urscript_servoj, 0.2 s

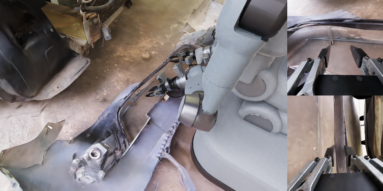R joints -21 48 -105 67 14 -3 64, 406 -262 76, 85 35 -39, 42 -1 91, 23. L joints 57 -80 42 -75 -45 -4 -78, 363 53 77, 73 32 -61, 24 -95 -21, 47. Camera -46 689 954, 37 -53 -76, -82 -57 0
servoj([-0.3733, 0.8391, -1.8336, 1.1701, 0.2449, -0.0545, 1.1190]) # right
rq_move(197) # right
servoj([0.9878, -1.3934, 0.7338, -1.3017, -0.7911, -0.0783, -1.3625]) # left
rq_move(137) # left

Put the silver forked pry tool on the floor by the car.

servoj([-0.3680, 0.8393, -1.8253, 1.1725, 0.2473, -0.0595, 1.1293]) # right
rq_move(255) # right
rq_move(134) # left
